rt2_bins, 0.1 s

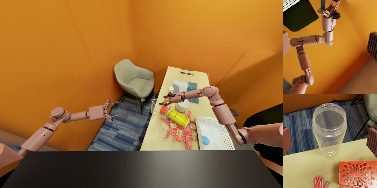R 532 -171 213, 38 59 -71, 84 -55 -1, 79. L 408 141 285, 22 -98 0, 80 18 57, 81. Base. Camera 60 0 795, 69 0 -73, -1 -100 0

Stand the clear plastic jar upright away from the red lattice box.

0 128 128 128 128 128 128 2 128 128 128 128 128 128 0 128 128 128
